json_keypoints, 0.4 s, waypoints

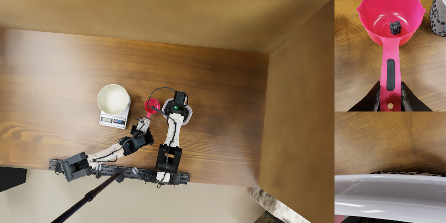R 385 -269 29, 14 10 -98, -36 -92 -15, 21. L 287 -124 40, 65 -17 -74, -27 -96 -2, 20. Camera 271 -250 1342, 7 1 -100, 10 -99 0
{"right": {"points": [367.7, -281.7, 147.1, 392.1, -250.7, 32.0, 377.3, -288.2, 26.0]}, "left": {"points": [209.5, -103.4, 129.7, 281.5, -142.9, 39.9, 292.4, -104.6, 40.6]}}

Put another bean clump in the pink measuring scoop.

{"right": {"points": [327.4, -281.4, 215.9, 372.4, -253.2, 106.5, 358.9, -290.0, 98.7]}, "left": {"points": [209.7, -103.4, 129.9, 284.4, -133.4, 40.4, 289.9, -114.2, 40.7]}}
